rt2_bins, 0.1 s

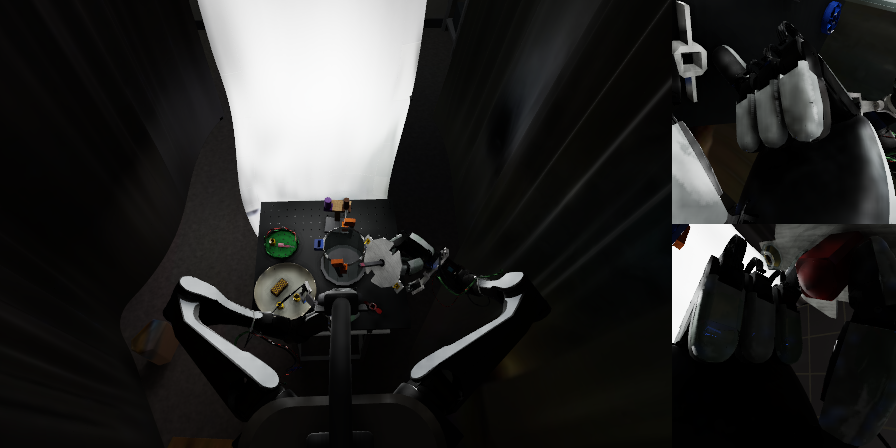R 352 -138 212, -35 77 53, -91 -42 0, 26, tips 40 97 68, 43 48 76, 23 76 1, 39 72 -12, 53 71 -25. L 294 9 13, 2 0 -100, 39 -92 1, 28, tips 33 -99 76, 36 -49 83, 15 -76 10, 31 -76 -4, 44 -76 -15. Camera -127 35 1157, 54 -3 -84, -4 -100 1

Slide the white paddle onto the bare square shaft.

0 128 128 128 128 128 128 255 128 128 128 128 128 128 128 128 128 128 128 128 128 128 128 128 128 128 128 128 128 187 128 128 128 128 128 128 128 128 128 128 128 128 128 128 128
